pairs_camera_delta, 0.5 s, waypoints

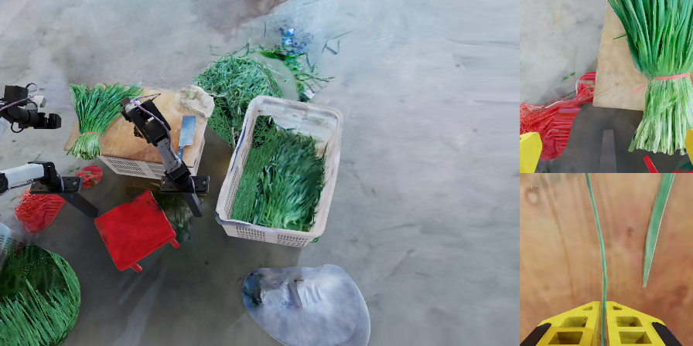R -498 -164 1543, 2 35 94, 99 14 -8, 3. L -881 -204 1380, 1 4 100, 100 0 -1, 94. Camera 1703, 0 -45 -89

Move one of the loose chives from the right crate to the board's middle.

R: position x=-1 y=-7 z=+11 rotation rx=+3.5 ry=+1.1 rz=+1.6 grip=-2 | L: position x=+0 y=+0 z=+0 rotation rx=-0.6 ry=-0.4 rz=+0.1 grip=+1
